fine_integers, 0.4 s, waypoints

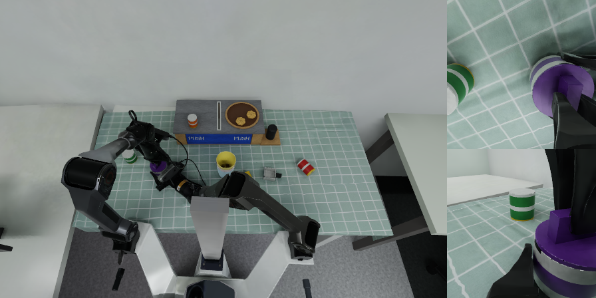R 280 240 24, 62 77 -16, 78 -62 0, 68. L 283 243 71, 0 1 -100, -37 -93 -1, 13. Camera -162 -24 914, 52 0 -85, 3 -100 2
27979,24033,2411,-18386,-8905,-15667,6760,28280,24301,7052,-30795,5882,3,1273

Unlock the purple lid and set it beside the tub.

28042,23976,2218,-18457,-8938,-15622,2648,28280,24301,7052,-30679,6512,103,0
